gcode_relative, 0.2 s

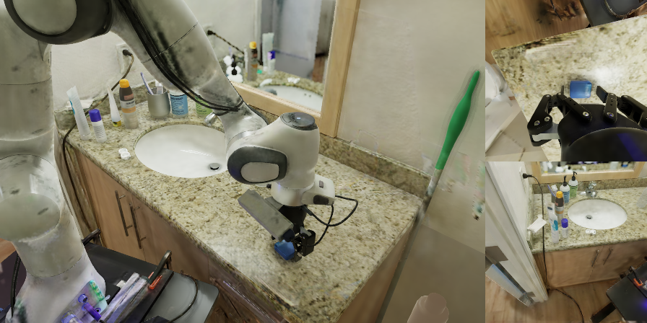R 258 -427 12, 0 0 -100, 56 83 0, 79. Camera -312 -538 650, 77 30 -56, 36 -93 0

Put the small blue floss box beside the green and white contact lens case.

G91 G1 X-0.3 Y0.3 Z0.5 A0.0 B0.0 C0.0 S39.3
